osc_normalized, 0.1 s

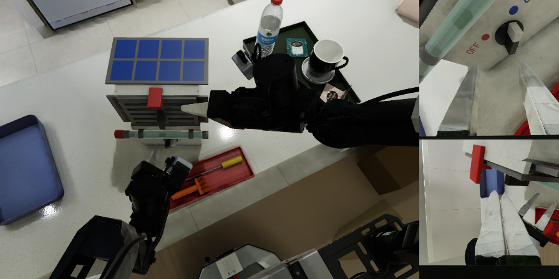R 415 -20 268, 61 67 -42, -2 -51 -86, 0. L 412 73 90, 81 -37 -45, -58 -54 -60, 36. Camera 174 48 717, 34 -16 -93, -42 -91 0

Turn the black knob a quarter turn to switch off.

[0.010, 0.022, -0.013, 0.009, 0.007, 0.011, 1.00, 0.002, -0.018, -0.024, 0.012, -0.009, -0.016, 0.28]
